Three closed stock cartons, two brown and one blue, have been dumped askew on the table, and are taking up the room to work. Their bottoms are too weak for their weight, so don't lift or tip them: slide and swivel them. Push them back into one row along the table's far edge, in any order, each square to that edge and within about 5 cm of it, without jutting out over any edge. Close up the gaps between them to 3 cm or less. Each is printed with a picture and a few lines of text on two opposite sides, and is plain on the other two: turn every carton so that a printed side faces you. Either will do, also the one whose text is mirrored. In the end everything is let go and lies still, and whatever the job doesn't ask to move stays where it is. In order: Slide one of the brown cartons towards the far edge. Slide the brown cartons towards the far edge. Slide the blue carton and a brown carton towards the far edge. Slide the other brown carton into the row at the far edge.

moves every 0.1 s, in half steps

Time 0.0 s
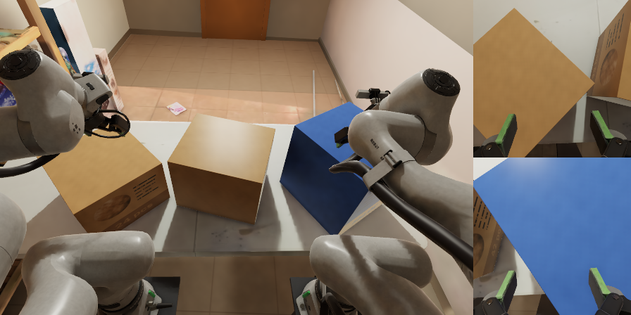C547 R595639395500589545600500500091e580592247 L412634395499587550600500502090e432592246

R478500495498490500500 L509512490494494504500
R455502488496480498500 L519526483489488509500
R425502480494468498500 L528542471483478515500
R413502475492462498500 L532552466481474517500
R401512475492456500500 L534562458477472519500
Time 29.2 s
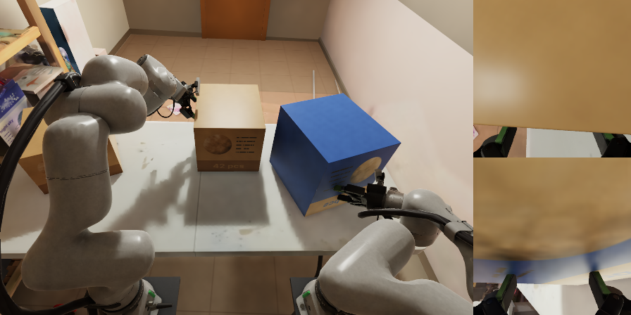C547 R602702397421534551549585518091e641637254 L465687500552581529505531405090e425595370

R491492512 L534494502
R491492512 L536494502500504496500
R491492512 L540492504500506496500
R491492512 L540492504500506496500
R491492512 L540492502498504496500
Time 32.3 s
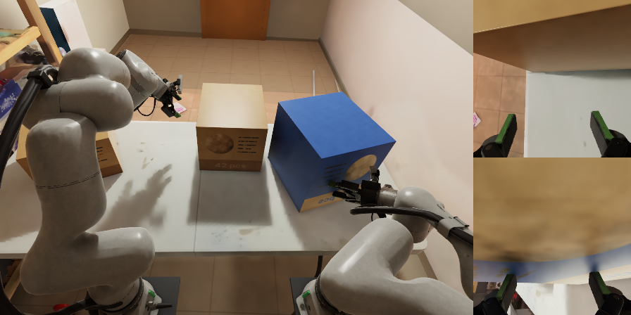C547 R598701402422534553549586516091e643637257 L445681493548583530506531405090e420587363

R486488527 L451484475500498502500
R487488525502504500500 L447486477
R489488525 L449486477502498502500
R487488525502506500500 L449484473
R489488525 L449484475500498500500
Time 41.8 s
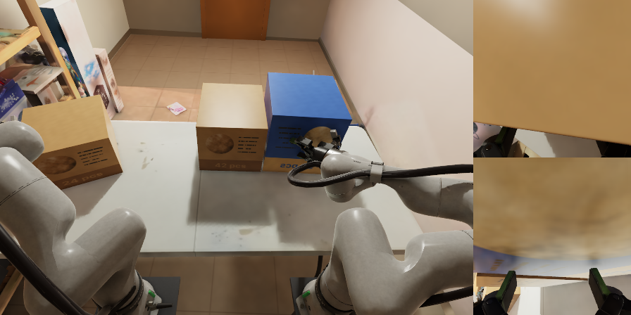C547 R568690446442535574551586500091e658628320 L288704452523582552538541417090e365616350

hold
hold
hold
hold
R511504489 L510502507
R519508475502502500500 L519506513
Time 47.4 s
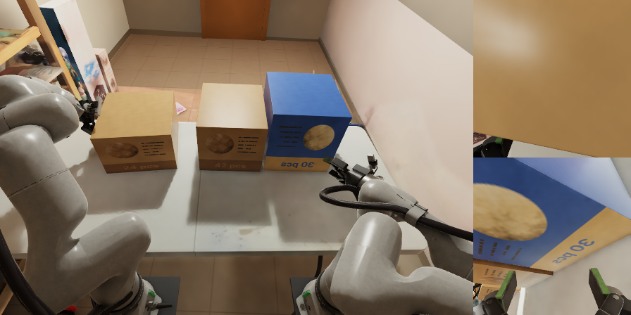C547 R602698429450528582552586502091e655645276 L360701487538582543511542410090e386602362

L561498511500506498500
L560498509498506496500
L558498509498504496500
L558498507498504496500
L560498507500506498500
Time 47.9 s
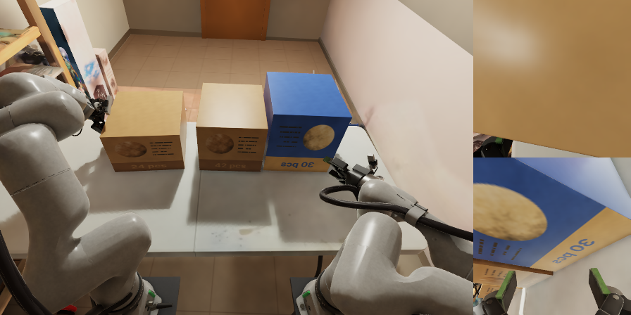C547 R602698429450528582552586502091e655645276 L370701489539582541508542409090e389601363

L562498507500506498500
L558498507500506498500
L558498505500506496500
L558498505498506496500
L560496505
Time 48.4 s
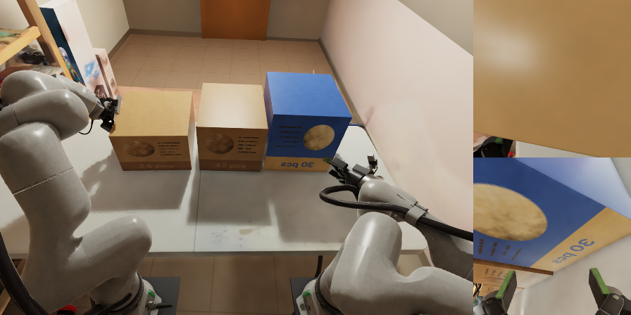C547 R602698429450528582552586502091e655645276 L379701491541582540504542409090e391600364

L562496505498504498500
L556496503500504498500
L546498503
L536498500500504496500
L534498500
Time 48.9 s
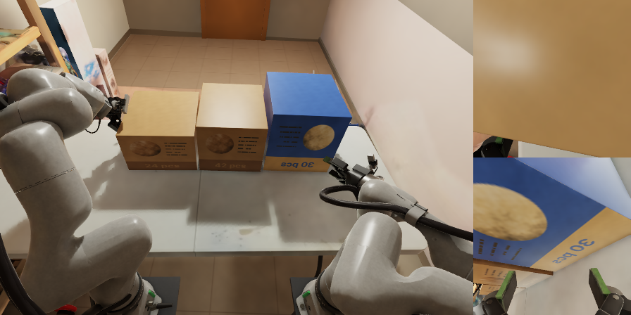C547 R602698429450528582552586502091e655645276 L386700492542582539502542409090e394599364

L534498500
L530498500
L518498499
L510496499
L504496498
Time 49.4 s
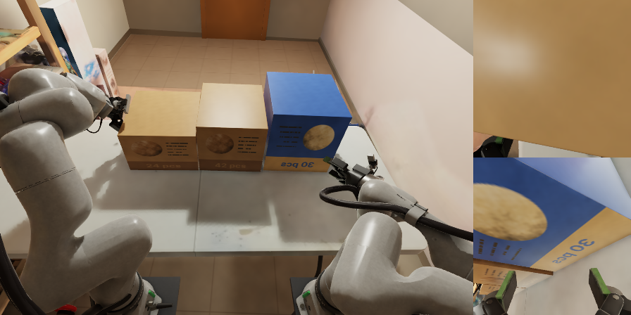C547 R602698429450528582552586502091e655645276 L388700493542582539502542409090e394599365

L498494498
L492494500
L492498500
L496502500
hold
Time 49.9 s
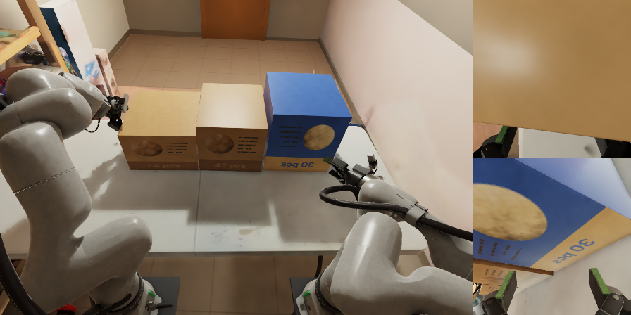C547 R602697429450528582551586502091e655645276 L387699492544581538502542409090e393599364

hold
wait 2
L482490499
L464476498
L446462497
L438456495
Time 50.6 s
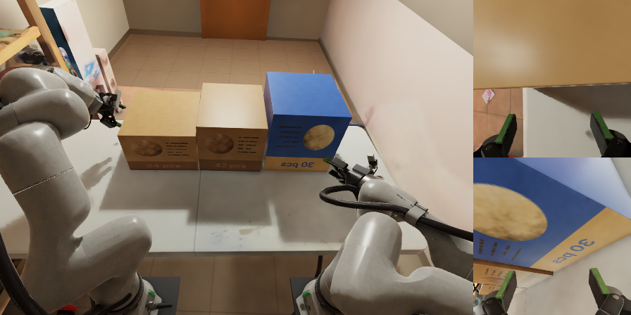C547 R602697429450528582551586502091e655645276 L378694492544581539502542409090e391599363

L450464497
L464476498
L486492501
hold
hold
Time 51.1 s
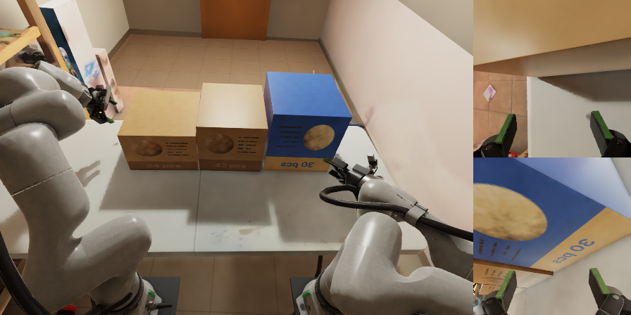C547 R602697429450528582551586502091e655645276 L372689492544581539502542409090e390600363

hold
hold
hold
hold
hold
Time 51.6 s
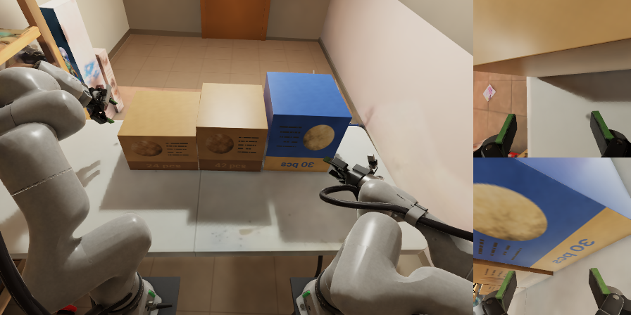C547 R602697429450528582551586502091e655645276 L372690492544581538502542409090e390600363

hold
hold
hold
hold
hold
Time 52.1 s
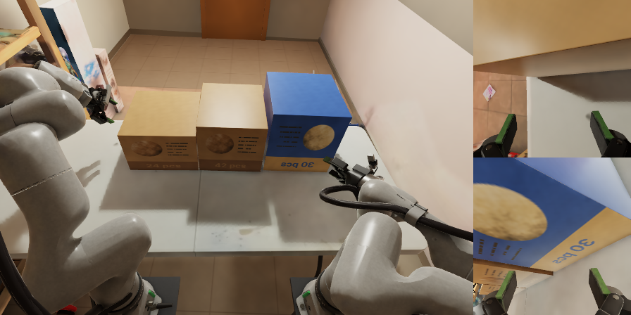C547 R602697429450528582551586502091e655645276 L372690492544581538502542409090e390600363

done
